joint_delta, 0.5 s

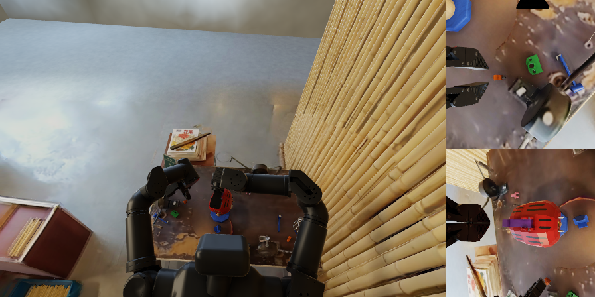R joints -113 -23 108 -105 12 8 80, 515 3 293, 51 -10 -85, 20 98 1, 0. L joints 71 162 42 -68 -84 -55 21, 531 225 78, 3 -3 -100, 78 63 1, 26. Camera -99 -3 1261, 66 1 -75, 5 -100 2

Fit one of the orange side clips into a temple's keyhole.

L529538486561480493543501
